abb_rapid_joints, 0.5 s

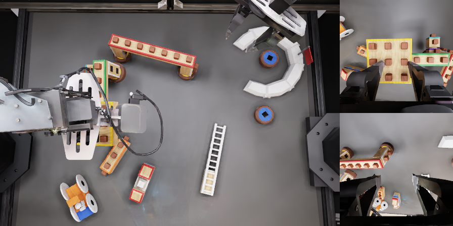R joints -50 3 11 22 72 61, 238 -152 190, -15 36 -92, -47 -85 -26, 50. L joints 8 -3 15 7 82 7, 73 164 187, 10 7 -99, 99 -3 10, 46. Camera 3 0 712, 14 0 -99, 0 -100 0
T_ROB_R: MoveAbsJ [-49.7,2.5,10.7,22.1,71.6,60.9], vmax, fine, tool0;
T_ROB_R: g_MoveTo 50.2;
T_ROB_L: MoveAbsJ [8.2,-2.7,14.9,6.6,81.6,6.6], vmax, fine, tool0;
T_ROB_L: g_MoveTo 45.7;

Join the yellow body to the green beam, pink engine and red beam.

T_ROB_R: g_MoveTo 50.7;
T_ROB_L: MoveAbsJ [14.2,-0.3,10.1,2.9,78.3,-25.6], vmax, fine, tool0;
T_ROB_L: g_MoveTo 0.1;
